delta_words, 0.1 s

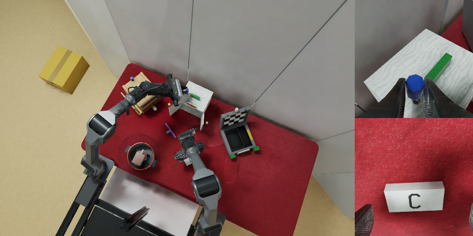R 55 1235 145, 12 97 -20, 90 -2 43, 88. L 27 1068 451, 84 50 20, 22 2 -97, 16. Camera 1290, -1 96 27, 100 1 0

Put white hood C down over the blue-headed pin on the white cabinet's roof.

R left 1 down 7 near 2 tipnear 1 ccw 1 open 1 L right 0 tipaway 0 close 15
